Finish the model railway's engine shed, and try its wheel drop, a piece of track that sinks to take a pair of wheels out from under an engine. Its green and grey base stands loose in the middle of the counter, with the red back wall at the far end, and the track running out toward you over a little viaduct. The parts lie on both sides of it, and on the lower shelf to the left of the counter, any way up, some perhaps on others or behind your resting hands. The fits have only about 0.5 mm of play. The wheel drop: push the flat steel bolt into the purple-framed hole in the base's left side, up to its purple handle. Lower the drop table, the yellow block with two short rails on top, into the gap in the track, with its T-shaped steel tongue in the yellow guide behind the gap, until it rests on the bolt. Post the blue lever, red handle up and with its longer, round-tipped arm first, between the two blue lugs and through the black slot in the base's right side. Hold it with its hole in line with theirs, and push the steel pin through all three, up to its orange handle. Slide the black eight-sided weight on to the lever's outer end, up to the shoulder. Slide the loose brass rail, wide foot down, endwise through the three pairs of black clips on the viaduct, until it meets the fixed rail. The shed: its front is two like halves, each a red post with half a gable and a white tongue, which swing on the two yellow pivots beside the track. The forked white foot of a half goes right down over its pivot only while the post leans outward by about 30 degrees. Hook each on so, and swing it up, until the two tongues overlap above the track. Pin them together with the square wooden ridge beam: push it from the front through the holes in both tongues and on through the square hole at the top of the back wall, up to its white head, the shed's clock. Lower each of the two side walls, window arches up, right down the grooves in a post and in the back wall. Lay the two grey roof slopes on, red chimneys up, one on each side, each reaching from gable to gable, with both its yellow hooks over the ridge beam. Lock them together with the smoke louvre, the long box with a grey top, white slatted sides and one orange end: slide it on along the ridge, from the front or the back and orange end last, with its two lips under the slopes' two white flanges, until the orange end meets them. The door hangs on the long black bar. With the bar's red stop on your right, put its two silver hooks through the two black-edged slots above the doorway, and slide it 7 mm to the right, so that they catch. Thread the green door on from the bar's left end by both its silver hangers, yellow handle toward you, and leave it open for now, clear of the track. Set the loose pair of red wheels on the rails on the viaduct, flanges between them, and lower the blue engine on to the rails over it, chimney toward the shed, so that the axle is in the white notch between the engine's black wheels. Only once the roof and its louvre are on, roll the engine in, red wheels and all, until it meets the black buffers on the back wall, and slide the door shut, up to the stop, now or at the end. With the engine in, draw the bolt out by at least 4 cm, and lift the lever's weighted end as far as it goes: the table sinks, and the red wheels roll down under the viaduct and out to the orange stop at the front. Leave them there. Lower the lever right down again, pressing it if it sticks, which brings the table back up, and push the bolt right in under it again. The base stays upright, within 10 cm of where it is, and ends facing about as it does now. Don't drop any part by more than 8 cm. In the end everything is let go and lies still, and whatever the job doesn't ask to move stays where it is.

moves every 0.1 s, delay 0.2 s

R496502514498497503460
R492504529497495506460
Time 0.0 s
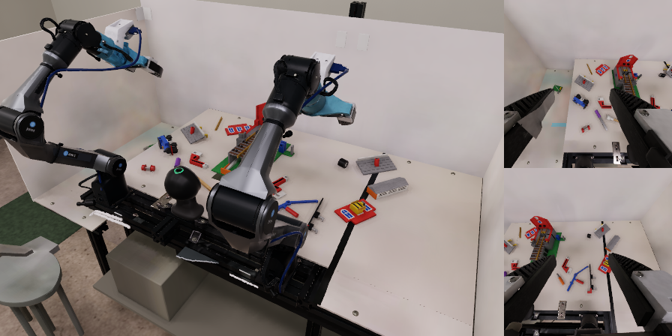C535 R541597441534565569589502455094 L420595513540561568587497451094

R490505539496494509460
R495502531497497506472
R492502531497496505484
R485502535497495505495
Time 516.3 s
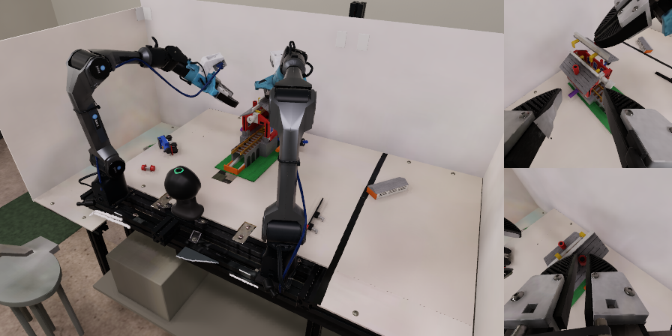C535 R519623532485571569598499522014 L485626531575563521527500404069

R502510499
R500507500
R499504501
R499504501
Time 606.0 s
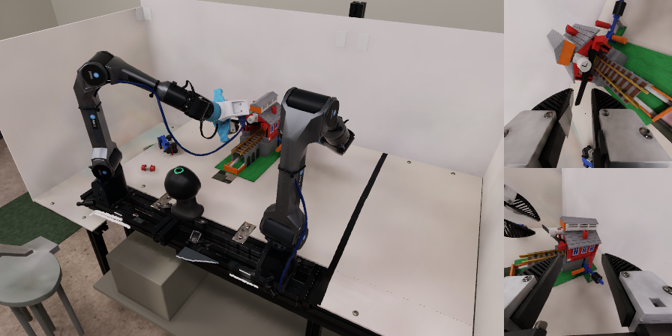C535 R532633504460524588585475546069 L485637515537554575511578438029

L483499510515507516500
L487497508511505511500
L492498508508503507500
L496498510505501504500
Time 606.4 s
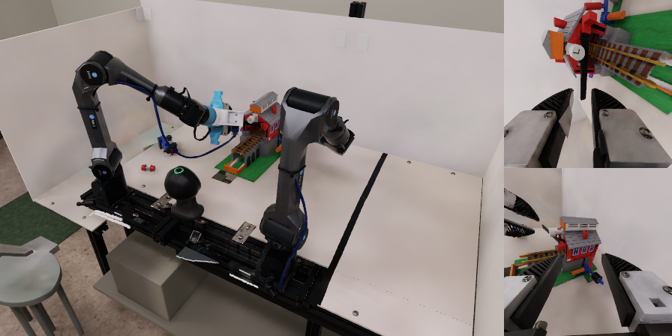C535 R532633504460524588585475546069 L481639518536550579490586450029

L497500511504500503500
L497502511504500503500
L499505510503501502500
L500507509502501503500
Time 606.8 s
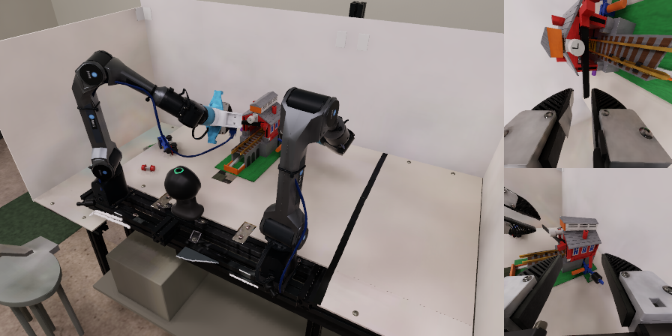C535 R532633504460524588585475546069 L480638519536548580485588454029

L500507506
L500505504
L500503502
L500502501
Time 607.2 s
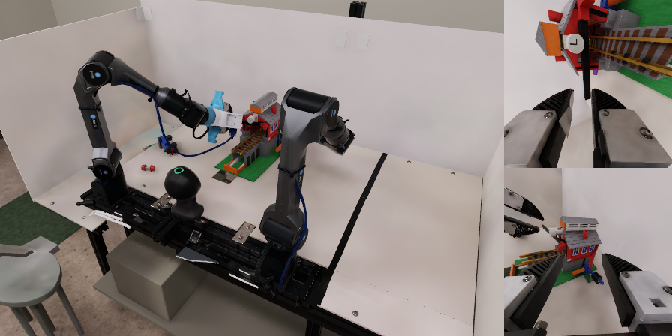C535 R532633504460524588585475546069 L480639522535547581483588456029

hold
L500502501
hold
hold
hold
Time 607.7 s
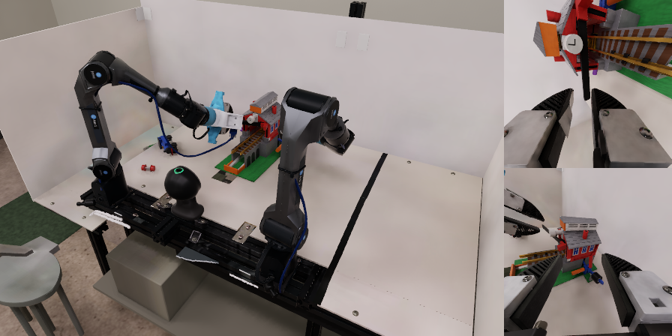C535 R532633504460524588585475546069 L480639522535547581482588457029

hold
hold
hold
hold
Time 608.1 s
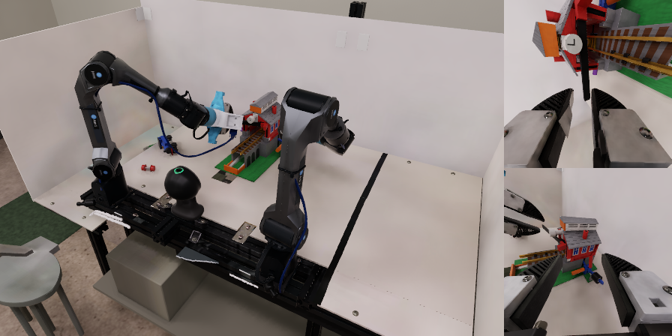C535 R532633504460524588585475546069 L480640523535547581482588457029

hold
L500501501499498500500
L501502501498495500500
L502503501497493500500
L501501502497491500500
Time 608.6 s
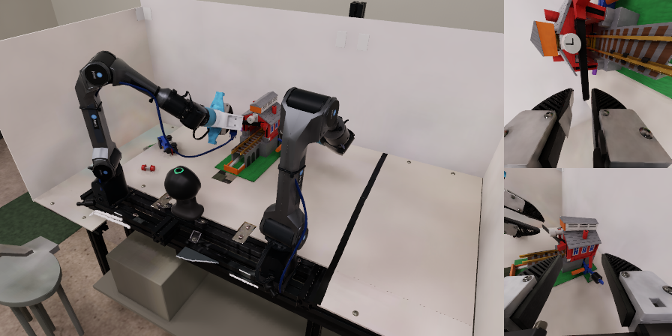C535 R532633504460524588585475546069 L480640523535547581482588457029

L500501505498492500500
L500501506499495500500
L500500506500497500500
L501499507
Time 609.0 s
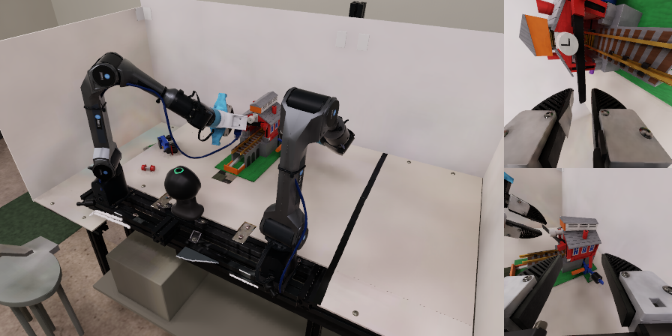C535 R532633504460524588585475546069 L481642523528550582485587452029

L502500508
L503499507
L504498504
L505497502
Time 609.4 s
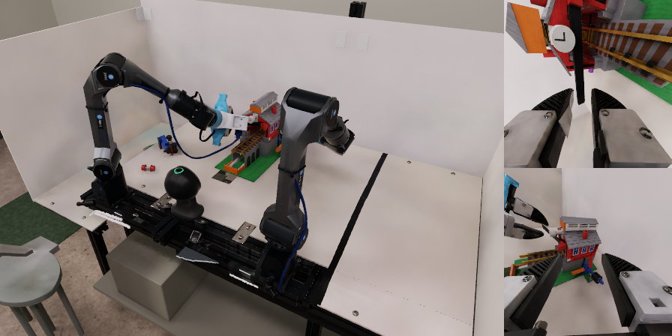C535 R532633504460524588585475546069 L481644525526550582485586452029

L505496500
L505496500
L504496500
L504496500
L503496500
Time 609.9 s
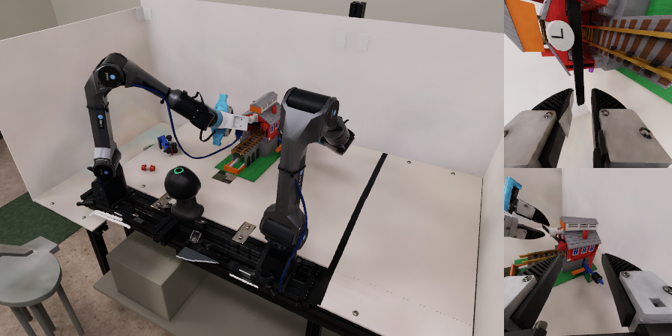C535 R532633504460524588585475546069 L481644526525550583485586452029

L502497500
hold
hold
hold
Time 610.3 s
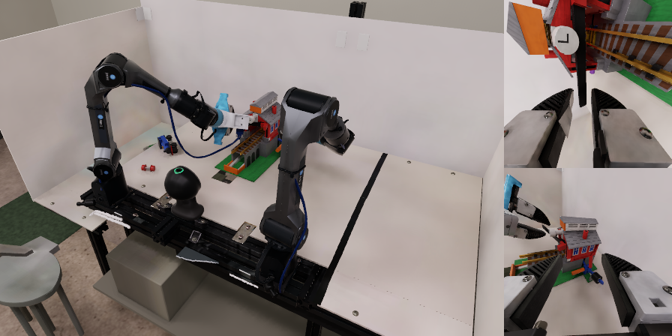C535 R532633504460524588585475546069 L482643526526550583486587452029

L500500500500500500495
L500500500500500500495
L500500500500500500490
L500500500500500500490
L500500500500500500490
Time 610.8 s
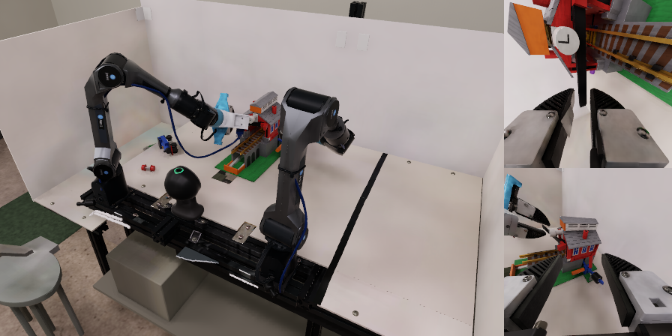C535 R532633504460524588585475546069 L482643526526550583486587452024

L500500500500500500491
L500500500500500500493
L500500500500500500494
L500500500500500500495
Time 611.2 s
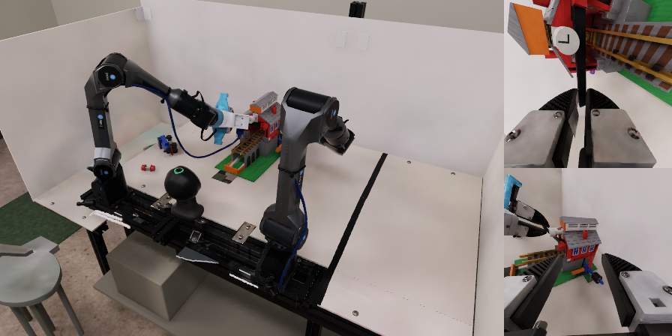C535 R532633504460524588585475546069 L482643526526550583486587452013

L500500500500500500495
L500500500500500500505
hold
hold
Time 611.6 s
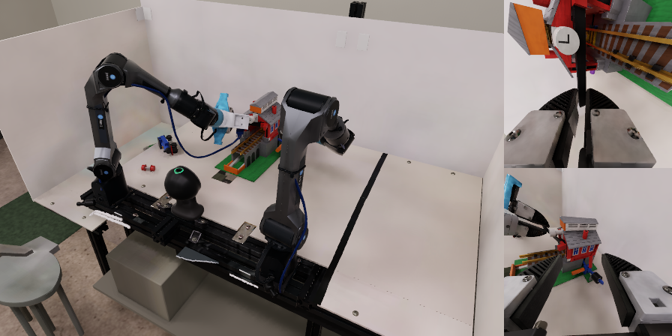C535 R532633504460524588585475546069 L482643526526550583486587452013

hold
L500500502499502501500
L501499504499505501500
L501499506500507501500
L501499506500508501500
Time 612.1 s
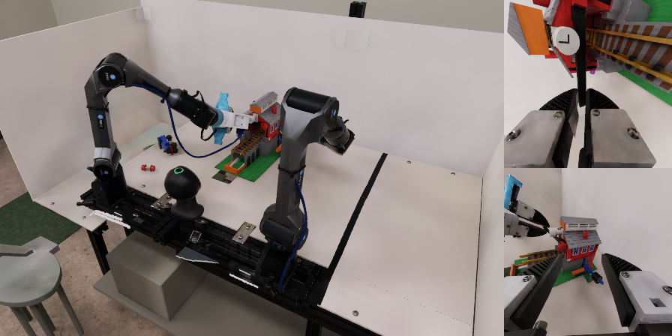C535 R532633504460524588585475546069 L482643527527550582486586452013

L501499506500508501500
L501499506500508502500
L501499506500508502500
L501499506499508502500
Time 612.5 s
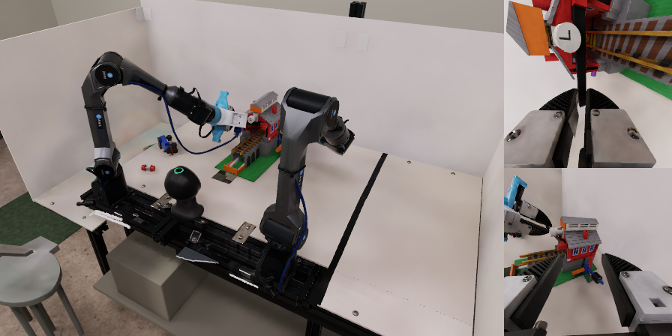C535 R532633504460524588585475546069 L482643529533551579482586452013

L501499506499509502500
L501499506500509501500
L501499505500508501500
L501499504500507501500
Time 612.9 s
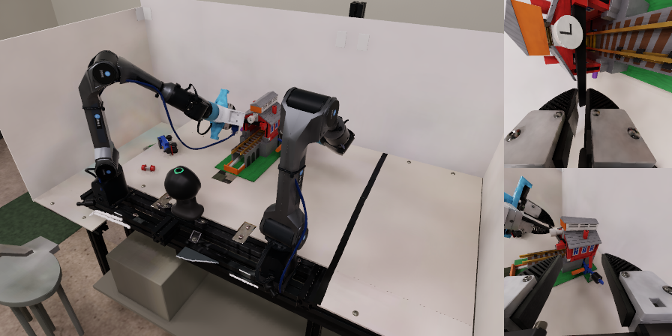C535 R532633504460524588585475546069 L483643531538553576477585453013

L501499504499506501500
L500499503499505501500
L499499501500504500500
hold
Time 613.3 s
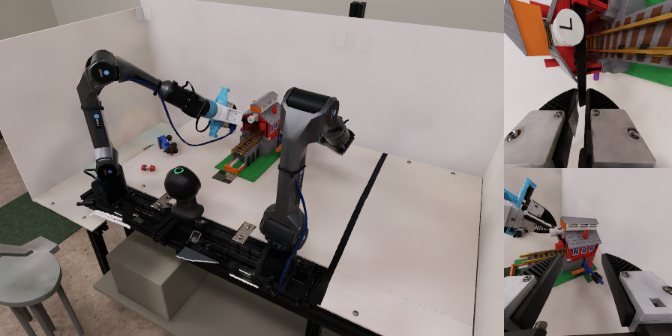C535 R532633504460524588585475546069 L484643533543554572472584454013

hold
hold
hold
hold
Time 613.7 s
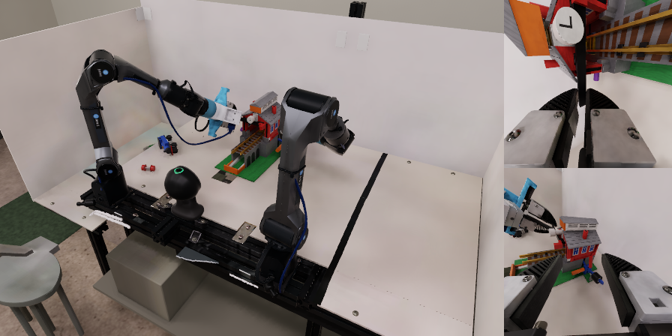C535 R532633504460524588585475546069 L484643533545554571471584455013

hold
hold
hold
hold
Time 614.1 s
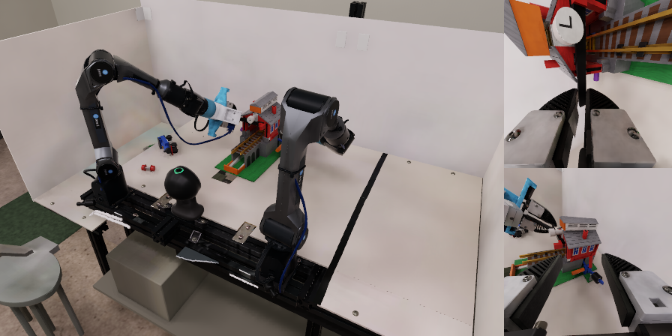C535 R532633504460524588585475546069 L484643533546554571471584455013

L500500500500498501500
L501500499500496502500
L500500500500496502500
L502500500500497501500
L503500500
L504500500
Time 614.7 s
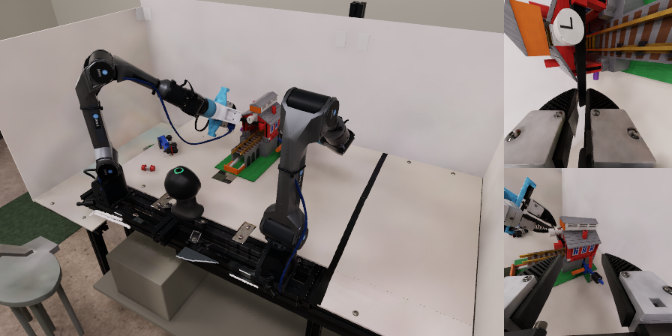C535 R532633504460524588585475546069 L483643533544554572471584454013

L504500500
L505500499
L505501499
L506501499
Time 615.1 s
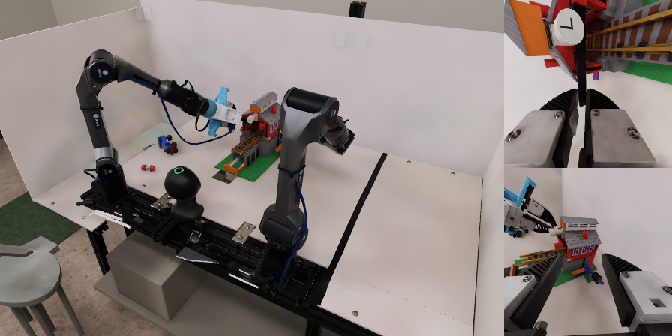C535 R532633504460524588585475546069 L484643533543554572471584454013

L506501499
L506500498
L506501498
L506501498
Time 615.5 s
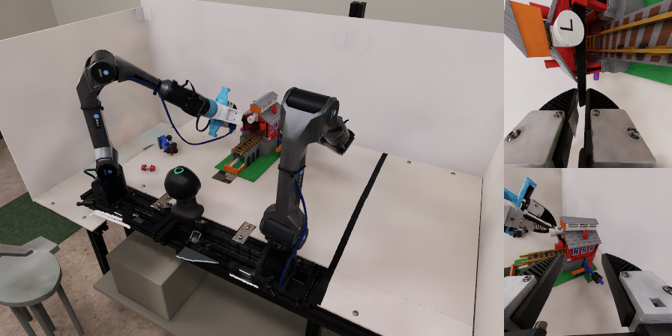C535 R532633504460524588585475546069 L484643533543554572471584455013

L506501498
L505501498
L505501499
L505501499
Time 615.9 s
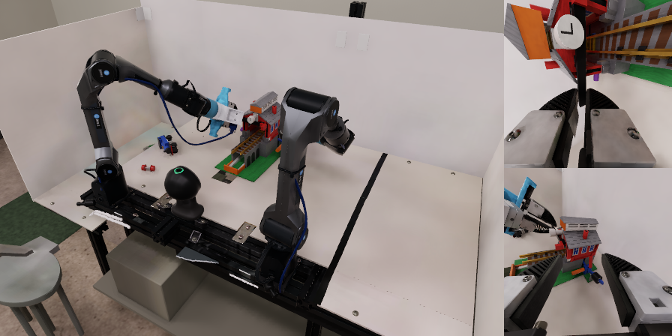C535 R532633504460524588585475546069 L484643532543554572471584455013

L505501499
L504501499
L503501499
L503500499
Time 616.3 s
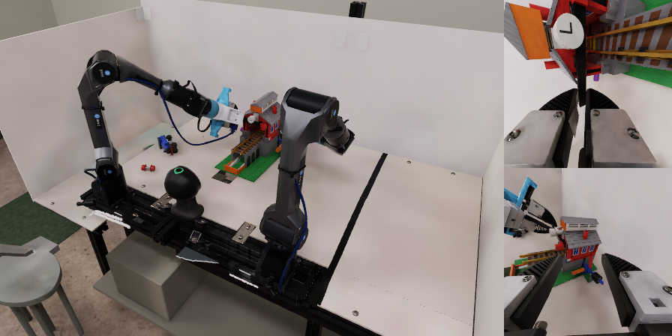C535 R532633504460524588585475546069 L485643532542554573471584454013

L503500499
L503500499
L502500499
L502500499
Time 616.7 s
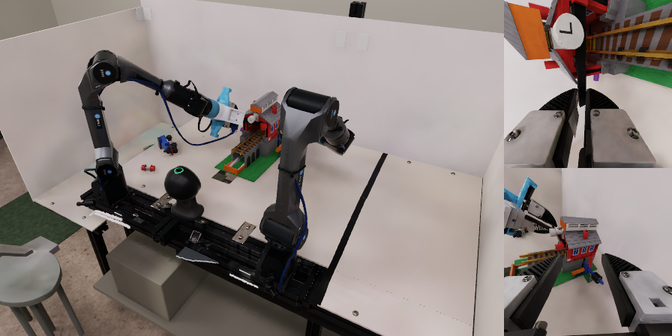C535 R532633504460524588585475546069 L485643532541554573471584454013

L502500499
hold
L501501500498500501500
L501501501497499502500
L501500500497499502500
L502500500
L502500499
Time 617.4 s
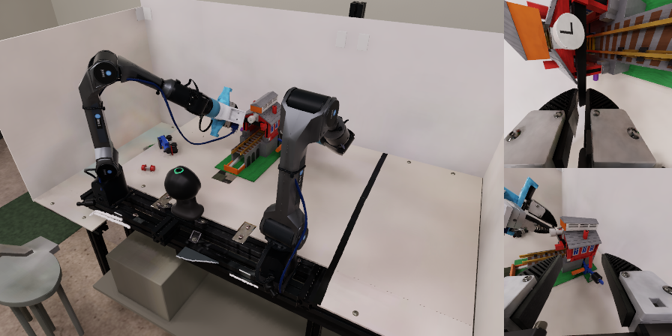C535 R532633504460524588585475546069 L485643533540555573471583453013

hold
L502500499
L502501499
L502501499
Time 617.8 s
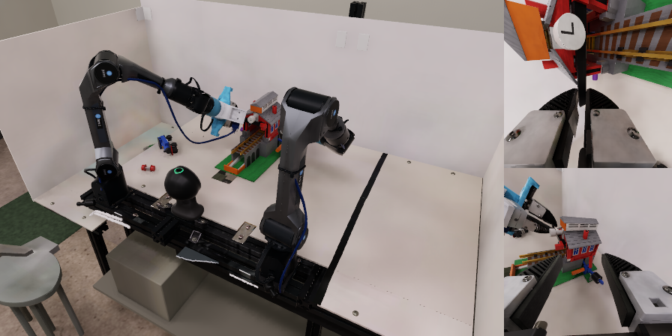C535 R532633504460524588585475546069 L485643533539557573470582451013

L502500499
L502500499
L502501499
L502501499
L502500499
L502500499
L502501499
L502501499
L502500499
L502500499
L502501499
L502500499
L501500500
L499500502500500499500
L498500502
L497500503
L497500503
L498500502
L498500501
L498500501
L498500502
L498500501
hold
L498500501
hold
L498500501
L498500501
L498500501
L498500501
L498500501500499500514
L498500501500499499511
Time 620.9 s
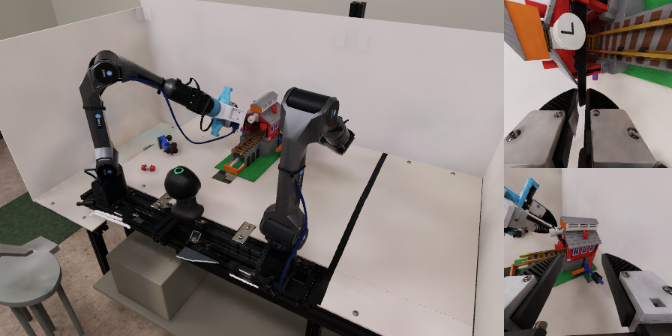C535 R532633504460524588585475546069 L485643533539557573470582452013

L497500502501499500506
L494502503
L493503502
L493503502
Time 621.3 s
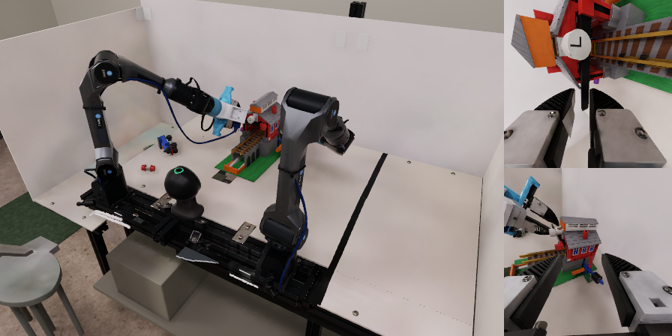C535 R532633504460524588585475546069 L487642532542556572472583452023

L489496492
L485488482500499502500
L481476479498497500500
L479467480497495497500
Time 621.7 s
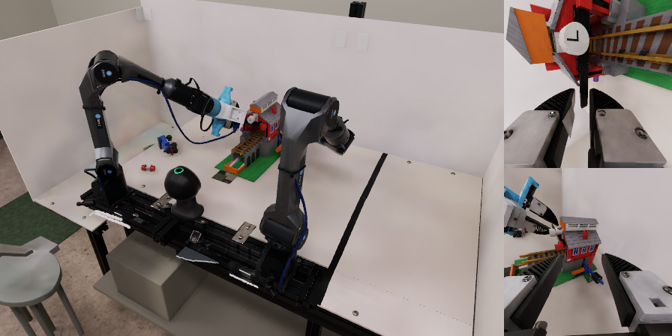C535 R532633504460524588585475546069 L486642532540556572471583452023

L475473496494489493500
L475481510493484489500
L476488519491482487500
L475492523491480486500
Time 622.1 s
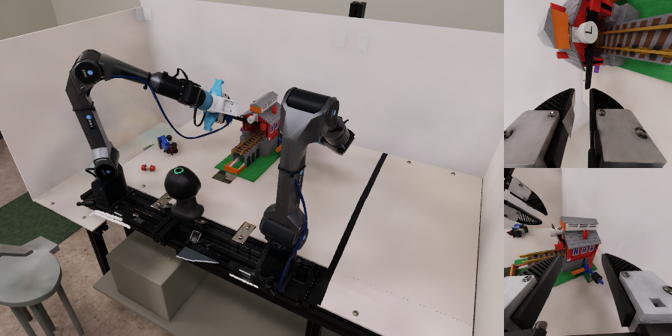C535 R532633504460524588585475546069 L478634528536558573478582447023

L476493523491480485500
L477494521491480484500
L478495520491480484500
L478495519491480484500
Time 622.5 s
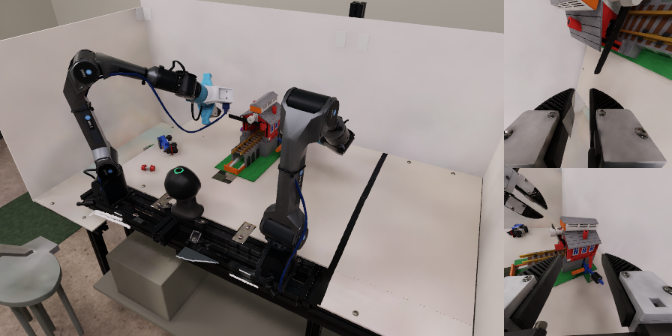C535 R532633504460524588585475546069 L471633534529560575498578438023

L479497518492480484500
L479498517492480484500
L480499516492480484500
L480499516492481484500
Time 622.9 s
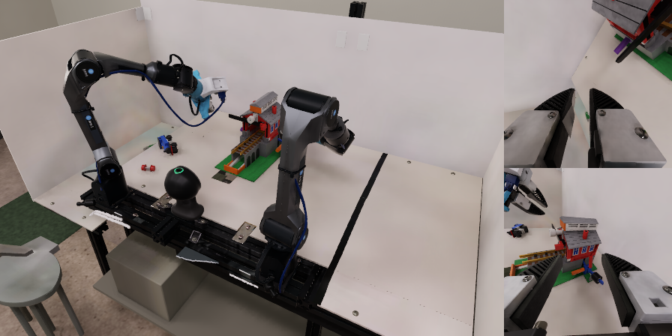C535 R532633504460524588585475546069 L462634542520564574527569433023

L481501515492481484500
L481503515492480484500
L483503514492480484500
L484505514492481484500
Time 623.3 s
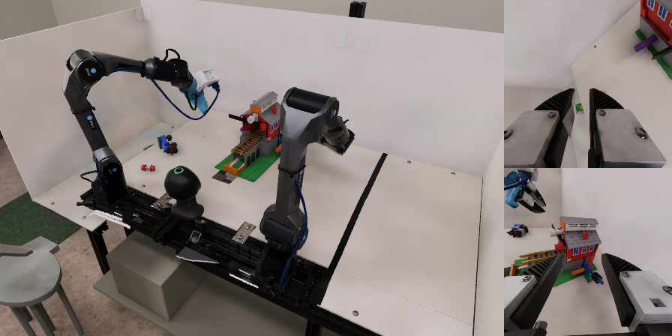C535 R532633504460524588585475546069 L453635548512568572552557437023

L484507513492481484500
L485509513492481484500
L488509512493481484500
L489508513493481484500
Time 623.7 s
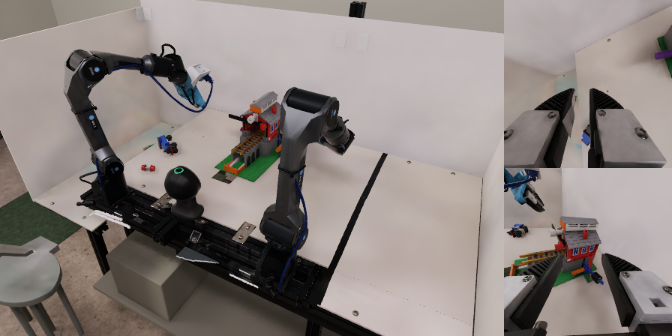C535 R532633504460524588585475546069 L445637552506573568574543448023

L490508513494481484500
L490509513494482484500
L491510512494481483500
L491510513495481483500
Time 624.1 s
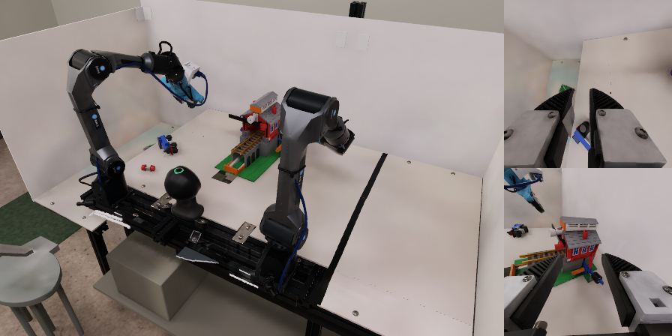C535 R532633504460524588585475546069 L439640555502577564588529462023

L497505510497488488500
L498504509498489489500
L499504509498490489500
L499504509498489489500
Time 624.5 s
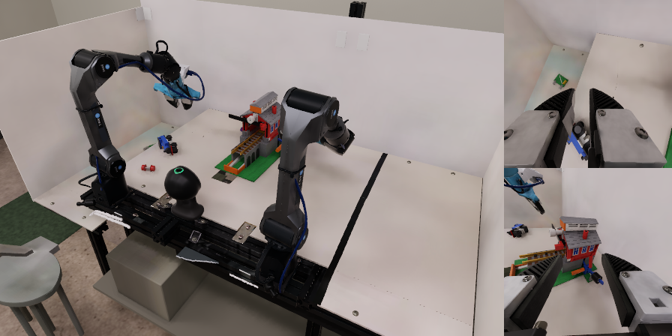C535 R532633504460524588585475546069 L434645558500581558597514482023

L501502508499493492500
L502501507499494493500
L502501507499494493500
L502502507499493492500
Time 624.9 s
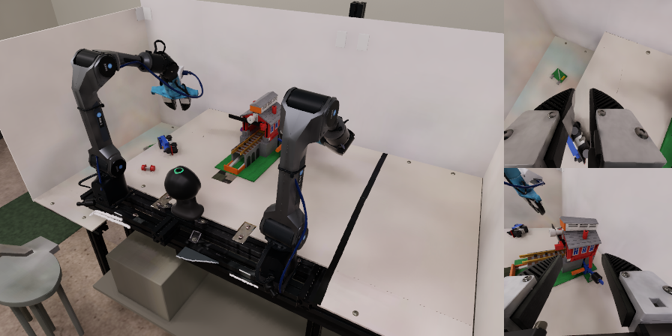C535 R532633504460524588585475546069 L431647560499583555600505494023

L501502508499493492500
L500502508499493492500
L503500507500495494500
L505499506501498495500
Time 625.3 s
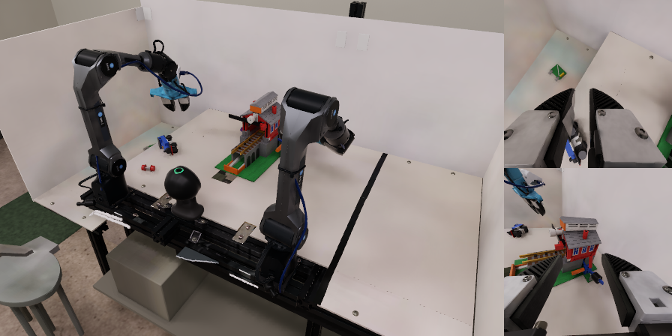C535 R532633504460524588585475546069 L429649561499585553600499502023

L506498505502499496500
L507497505502500497500
L506497504502501498500
L506497504
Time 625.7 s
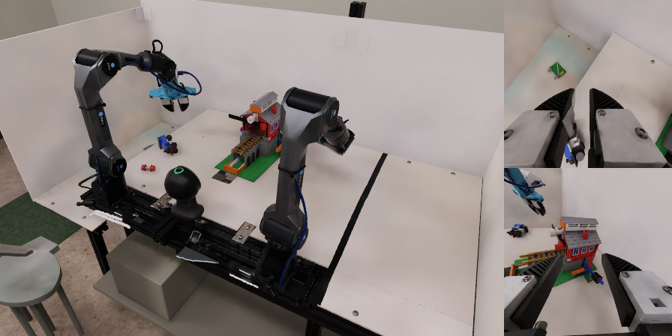C535 R532633504460524588585475546069 L429649561500585552600497506023

L505498504
L503498503
L502499502
hold
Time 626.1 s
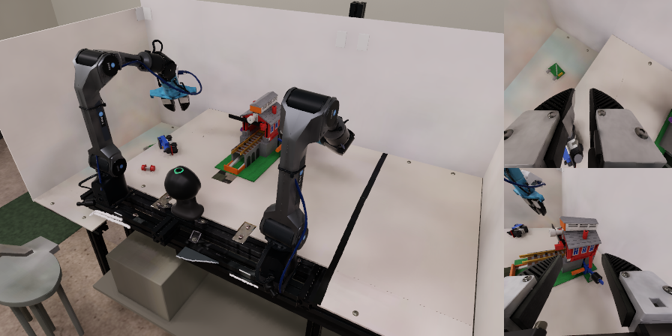C535 R532633504460524588585475546070 L430649562501585553600495506023

hold
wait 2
L495505503498493495500
L490510506496486491500
L486513508494481488500
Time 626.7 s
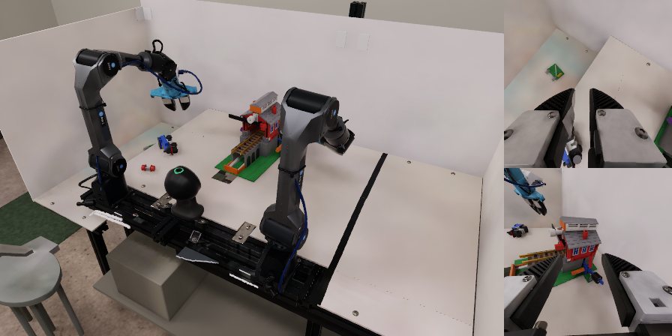C535 R532633504460524588585475546070 L430649563501585553600495506023

L485515508493479486500
L486515507494479486500
L487515507494479486500
L487515508494479487500
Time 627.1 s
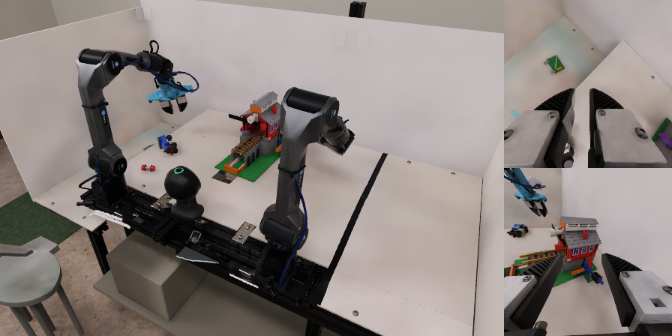C535 R532633504460524588585475546070 L426653565502588548595483526023

L487514508494479487500
L487515508494479487500
L487515507495479486500
L487515507495479486500
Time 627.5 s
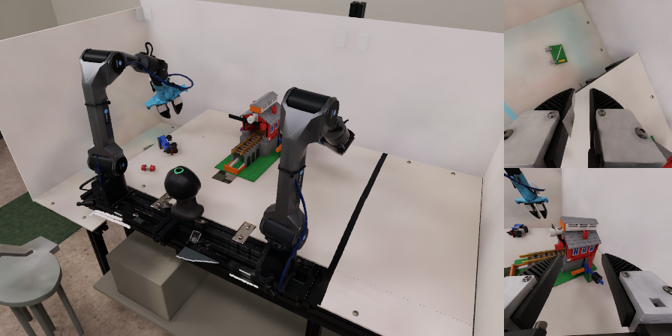C535 R532633504460524588585475546070 L421658568504590543583473549023

L487515507495478487500
L488516507494478487500
L488516507494478487500
L488515507494478487500
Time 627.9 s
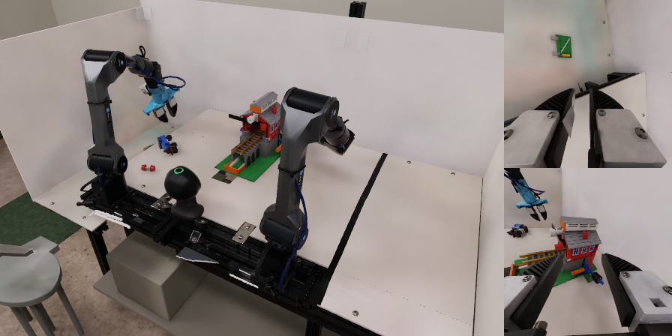C535 R532633504460524588585475546070 L417664570507592539564466569023

L488515506495478487500
L488515506495478487500
L488516506495478487500
L488516506494479487500
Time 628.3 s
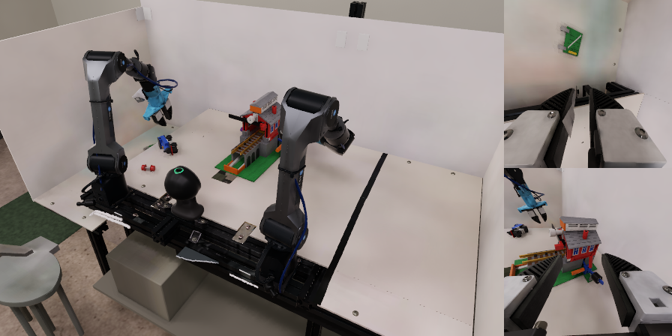C535 R532633504460524588585475546070 L412669573511593535540464584023

L488516506494479487500
L488515506494478488500
L489515505494478488500
L489515505494478488500
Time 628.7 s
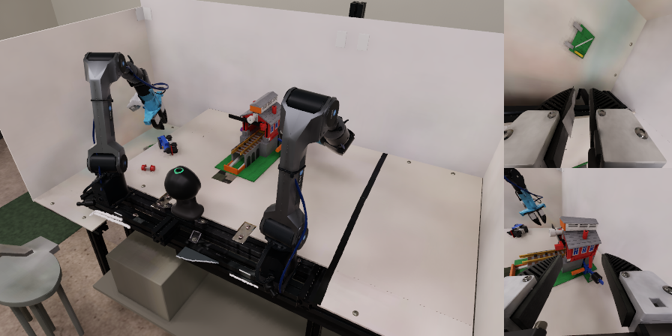C535 R532633504460524588585475546070 L408674575516593532513466593023

L489516505494478487500
L488516505494478487500
L488516505494478487500
L488516504494478488500
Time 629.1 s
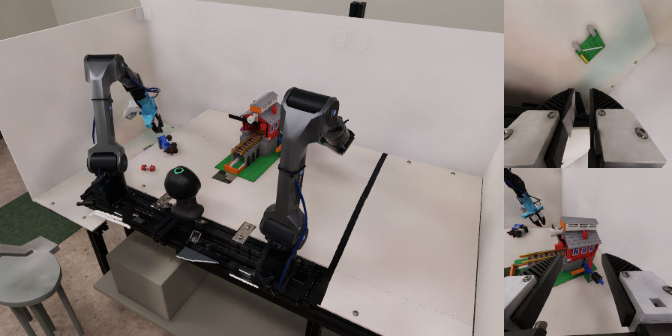C535 R532633504460524588585475546070 L405679577519593531489471595023

L489515504494478488500
L489515504494478488500
L489515504494478487500
L489516504494478487500
